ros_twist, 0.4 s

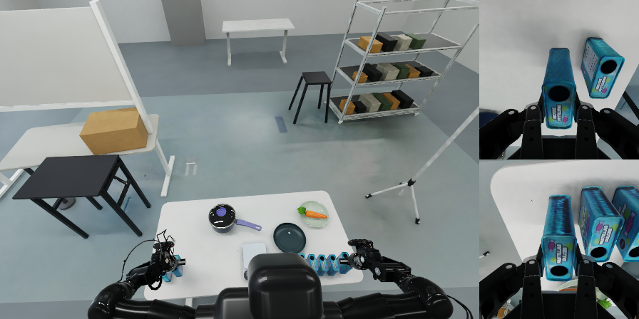R 269 -471 117, 28 -1 -96, 5 100 0, 37. L 288 419 139, 27 2 -96, -8 100 0, 36. Camera -77 63 1296, 69 0 -73, -3 -100 -3

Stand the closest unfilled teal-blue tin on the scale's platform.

right_twist: {linear: {x: 0.001, y: 0.001, z: -0.066}, angular: {x: 0.00, y: 0.00, z: 0.00}}
right_gripper: {position: 0.000}
left_twist: {linear: {x: 0.025, y: -0.238, z: 0.000}, angular: {x: 0.01, y: -0.01, z: -0.95}}
left_gripper: {position: 0.000}
